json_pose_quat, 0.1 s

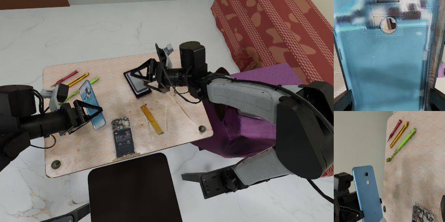R 388 -72 148, 36 86 -36, 10 -42 -90, 98. L 306 102 117, 29 -75 -59, -5 -63 78, 72. Camera 91 -22 614, 33 -21 -92, -25 -96 12
{"right": {"position": [0.388, -0.072, 0.148], "rotation": [0.536, -0.823, 0.055, -0.180], "gripper": 0.098}, "left": {"position": [0.306, 0.102, 0.117], "rotation": [0.430, 0.891, 0.042, 0.142], "gripper": 0.072}}

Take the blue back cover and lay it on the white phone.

{"right": {"position": [0.349, -0.073, 0.164], "rotation": [0.664, -0.742, 0.003, -0.095]}, "left": {"position": [0.301, 0.057, 0.176], "rotation": [0.600, 0.788, 0.012, 0.141], "gripper": 0.065}}
